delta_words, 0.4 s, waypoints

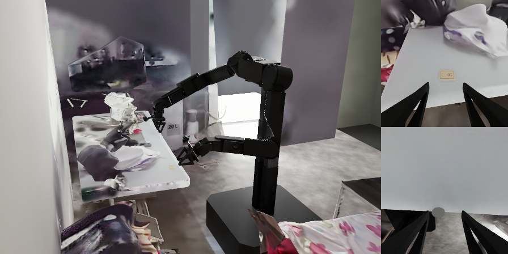R -210 786 2098, 0 100 1, -36 -1 93, 57. L -56 763 1572, -86 49 -15, -17 0 98, 59. Camera 798, 0 34 94, 100 0 0

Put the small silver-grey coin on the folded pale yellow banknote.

R right 2 down 2 near 12 ccw 1 close 1 L left 1 up 6 away 2 tipleft 1 open 1
